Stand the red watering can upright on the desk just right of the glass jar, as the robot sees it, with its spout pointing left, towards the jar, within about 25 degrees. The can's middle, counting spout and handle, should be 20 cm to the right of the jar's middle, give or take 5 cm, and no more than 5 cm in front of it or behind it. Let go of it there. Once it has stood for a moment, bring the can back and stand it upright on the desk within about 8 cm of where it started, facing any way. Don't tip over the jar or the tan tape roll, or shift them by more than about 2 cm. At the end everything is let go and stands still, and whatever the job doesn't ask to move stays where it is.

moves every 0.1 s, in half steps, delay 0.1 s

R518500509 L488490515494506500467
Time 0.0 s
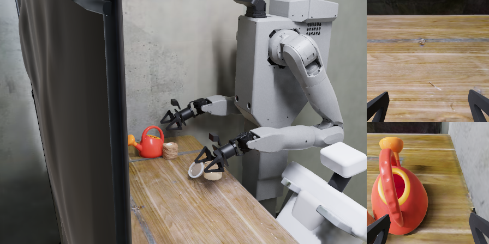C520 R475695756413538468465500594089e627683806 L517694638413535465463503593089e663684700

R533498520 L476476532487512500467
R555502530 L458460553477526500479
R566504536 L447450564468536499500
R570504540 L445448563465542498500
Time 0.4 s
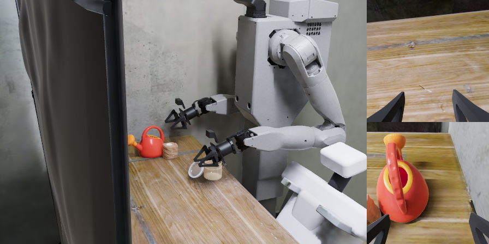C520 R484695759413538468465499594089e635678809 L511691648409533474478515596055e663684692

R573504539e572444543 L447456559463542495500
R569502538e566442541 L451466554465542492500
R566502536 L454468551467542490500
R550502531 L457468544467544492500
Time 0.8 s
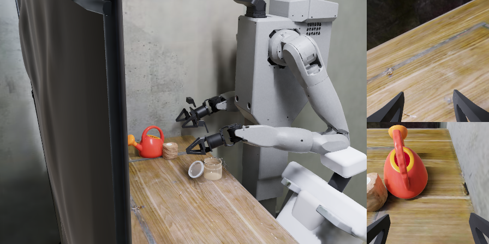C520 R498695765413538468465500594089e648669814 L502686661407536494508536593055e659685670

R538502524 L457470544467546492500
R516500514 L458476546467548492500
R503498510 L470480525476532496500
R497496503 L470478519478528496500
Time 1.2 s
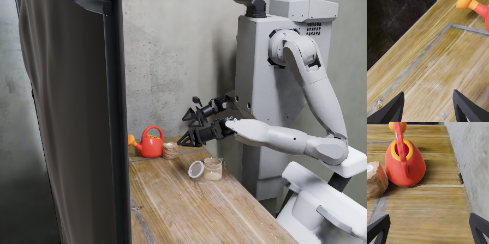C520 R503696768414539468465500594089e654663817 L494682670410542515537551578055e650682649

R495496502 L478488520484524496500
R494496504 L476490532482532496500
R496496505 L477484515484524498500
R497498503 L472482518482528498500
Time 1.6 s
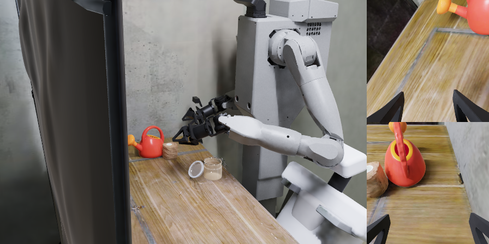C520 R503696768413538468465500594089e654663817 L490681676416548527553557563055e639679636

L478484520486526497500
L475488527484532496500
L479486516485524499500
L473484516484526498500
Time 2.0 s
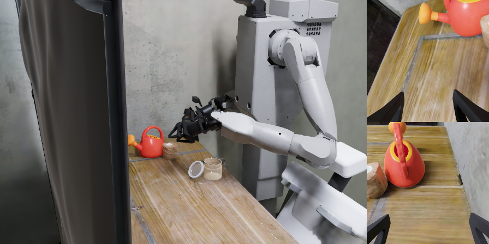C520 R503696768413538468465500594089e654663817 L487681681424553537565559548055e631676629

L479486518486524497500
L478490526486530497500
L477486515487524500500
L473486516485528499500
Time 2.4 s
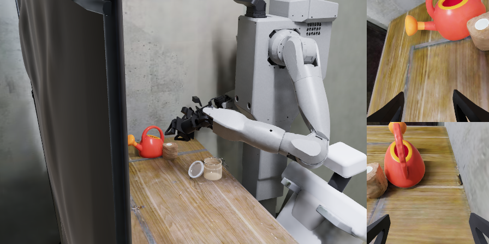C520 R503696768413538468465500594089e654663817 L484680686433559546574560531055e620673624

L479486516488524498500
L474486525486530497500
L476486519488526498500
L472488526486532497500
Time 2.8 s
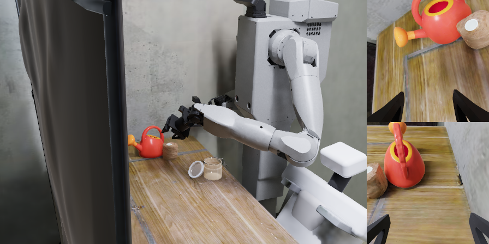C520 R503695768413538468465499594089e654663817 L481681690445565552580558511055e609670621

L477486522490526498500
L472486530489532496500
L476488525491528497500
L469488531489534496500
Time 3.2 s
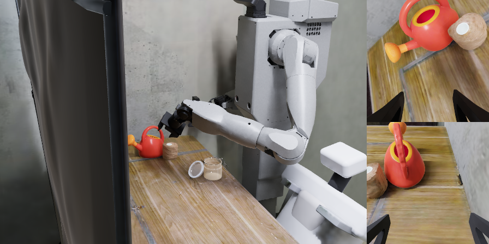C520 R503695768413538468465499594089e654663817 L478681694460572557583555490055e597668621

L475484527491528497500
L467484537489534496500
L472486530491528497500
L467488539488536493500
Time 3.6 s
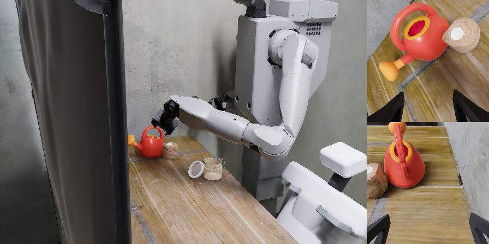C520 R503695768413538468465499594089e654663817 L473680700476577559581550469055e583665624

L476486532491530497500
L463488544489536494500
L459486555487546489500
L447490564484544486500
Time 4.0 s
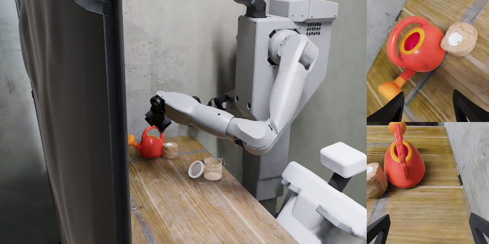C520 R503695768413538468465499594089e654663817 L469682707498583556574539445055e567659631

L441476574490538488500e373428558
L443478575491530488500e385420554
L445488565488526485500e393418561
L443490552489520490500e407426564
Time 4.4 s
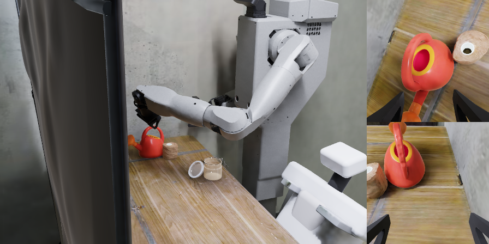C520 R503695768413538468465499594089e654663817 L460682721520585549563527427055e545648644

L451482554492516493500e423434561
L472480537496510499500
L487486512
L496496494
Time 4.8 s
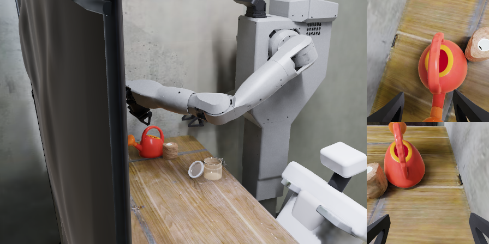C520 R503695768413538468465499594089e654663817 L455679729524585546559525423055e536641650

L499502491
L500502494
L499500496
L499500496
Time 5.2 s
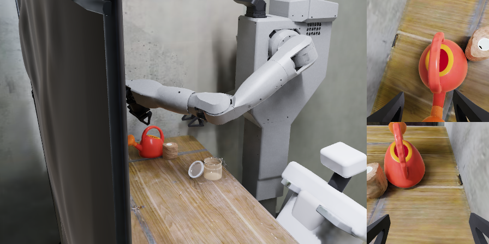C520 R503695768413538468465499594089e654663817 L455679728524585546559524423055e536641650

hold
hold
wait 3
L509516503
L518532509500502500500
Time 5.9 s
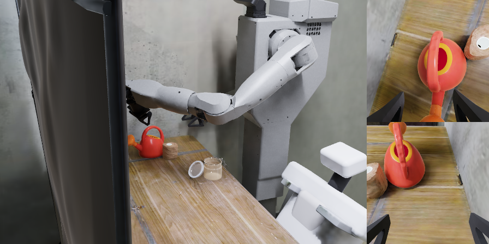C520 R503695768413538468465499594089e654663817 L455680727524586545559524423055e537641650

L524550517503504499500e504500489
L525564526e503498492
L516548521
L503524516
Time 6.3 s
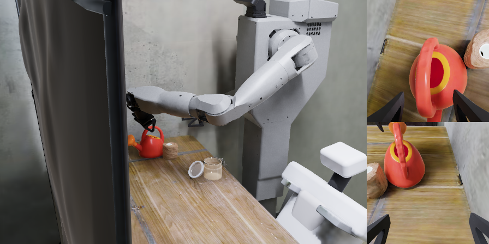C520 R503695768413538468465499594089e654663817 L461691731526585545557523422055e538642649

L500510511499500502460
L503502510500502500460e494490500
L499496508502502501460e494488498
L498496506502500501478
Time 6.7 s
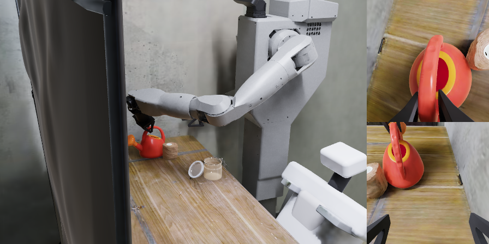C520 R503695768413538468465499594089e654663817 L461693732526586544557523421018e538642649

L497498503502498501483
L499498504500500500483
L499500504500500500483
L499498504
L501498504
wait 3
L495480502500500500505
L492460504
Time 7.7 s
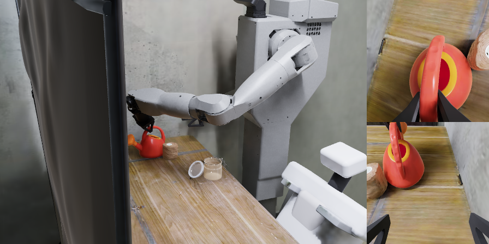C520 R503695768413538468465499594089e654663817 L460692732526586545557524421018e537640649

L487434506
L481414510e471444492
L484420509501496503500e476442485
L486430503499492504500
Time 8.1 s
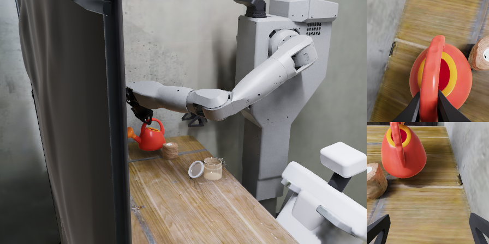C520 R503695768413538468465499594089e654663817 L458679734526586545558524422018e534635648

L494464500500494500500
L500496494
L501508492
L504506495
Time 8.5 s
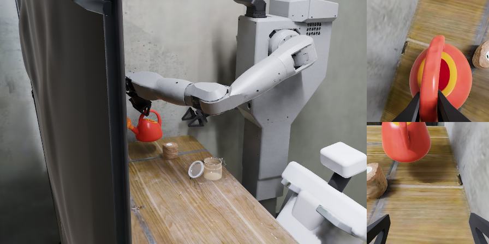C520 R503695768413538468465499594089e654663817 L456673735523586546560525424018e532631647

L504502495
L501502496
hold
hold
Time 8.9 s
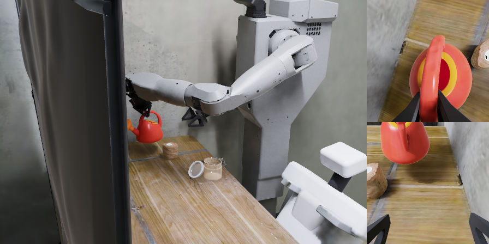C520 R503695768413538468465499594089e654663817 L457674734524586546561524424018e533631645

hold
L506480500500492500500
L512460502500486500500
L535454498499480502500
L547448494501472503500e530482428
L562464486501470503500e543488418
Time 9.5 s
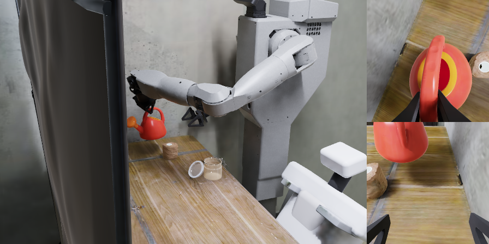C520 R503695768413538468465499594089e654663817 L464667736518585549570523433018e536631639

L563482478499468502500
L567498480499466502500
L576506485500466500500
L578506486500466500500
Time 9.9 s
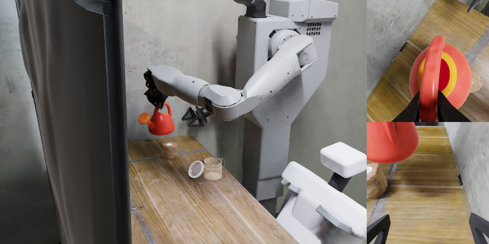C520 R503695768413538468465499594089e654663817 L477664733506586551584523451018e546631626

L573502486500464500500
L571498485501462503500
L571500485501462503500
L576500485500462500500
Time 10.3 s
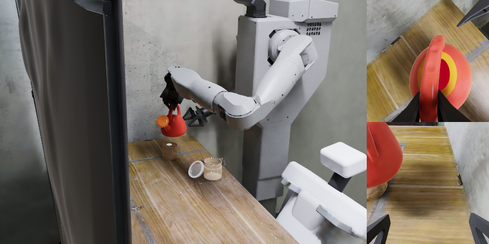C520 R503695768413538468465499594089e654663817 L493664730490586550595523479018e559637616

L578504486500462500500e568542476
L570506489500468500500e564544483
L562510493502474501500
L547514494500480500500
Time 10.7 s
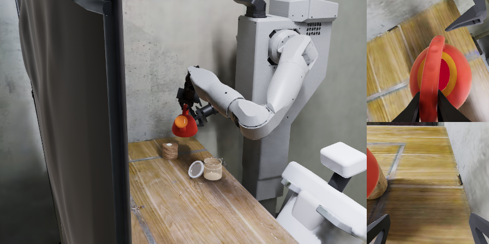C520 R503695768413538468465499594089e654663817 L505666729481586547597522497018e568642612

L532512493499484502500
L522510493499488502500
L519508490497486501500
L511508487496482505500e452344444
